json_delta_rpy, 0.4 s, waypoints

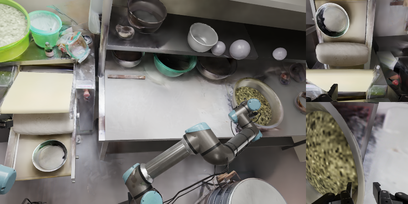R 553 -1080 160, 34 -41 -85, -18 86 -48, 42. L 380 357 413, 47 -1 -88, 1 100 0, 87. Camera -1 0 1341, 43 -29 -85, -13 -96 26

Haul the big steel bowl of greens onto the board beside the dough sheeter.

{"right": {"position": {"x": -3.7, "y": -1.9, "z": -1.2}, "rotation": {"roll": 0.5, "pitch": -0.2, "yaw": -0.2}, "grip": 0.47}}
